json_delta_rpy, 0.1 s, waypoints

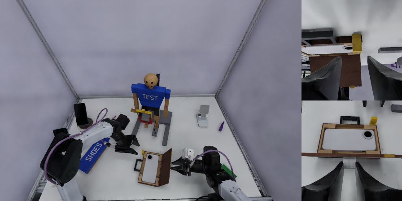R 170 -132 104, 22 95 -22, 98 -22 2, 20. L 280 64 64, -8 -36 -93, 97 -23 1, 41. Camera -79 -18 836, 69 -1 -72, -2 -100 0

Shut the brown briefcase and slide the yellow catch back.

{"right": {"position": {"x": 0.6, "y": 0.5, "z": 1.1}, "rotation": {"roll": 0.2, "pitch": -0.4, "yaw": 0.2}, "grip": 0.15}, "left": {"position": {"x": 3.5, "y": -6.0, "z": 6.3}, "rotation": {"roll": -2.9, "pitch": 1.0, "yaw": 1.4}, "grip": 0.45}}
